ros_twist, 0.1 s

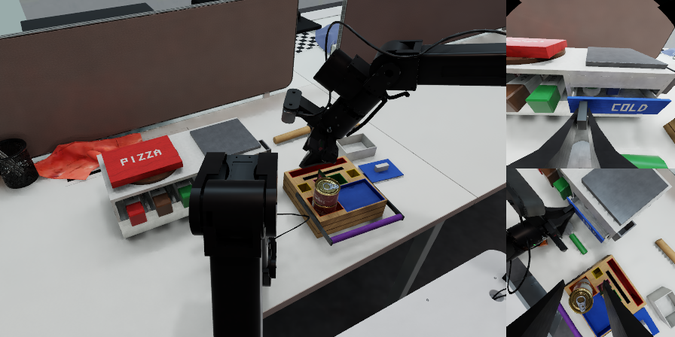R 353 -11 172, 32 39 -87, 77 -64 0, 55. L 422 156 69, 98 0 -20, 0 -100 0, 12. Camera -113 349 631, 68 -35 -65, -45 -89 0

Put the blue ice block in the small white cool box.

right_twist: {linear: {x: 0.000, y: 0.000, z: 0.000}, angular: {x: 0.00, y: 0.00, z: 0.00}}
right_gripper: {position: 0.056}
left_twist: {linear: {x: -0.113, y: 0.000, z: -0.002}, angular: {x: 0.00, y: 0.00, z: 0.00}}
left_gripper: {position: 0.000}
